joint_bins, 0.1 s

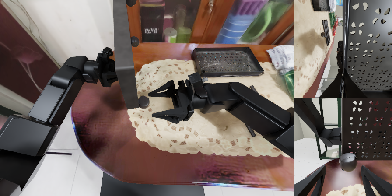R joints -26 35 50 -102 -46 51 4, 387 8 162, -14 99 1, 99 14 -1, 62. L joints 20 -27 -21 90 121 10 -76, 508 92 154, -8 -100 -1, 0 -1 100, 2. Torso joints 120. Base. Camera 220 25 487, 50 1 -87, 1 -100 -1

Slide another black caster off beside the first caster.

128 128 129 128 128 128 128 162 128 128 128 128 128 128 128 0 128 128 128 128
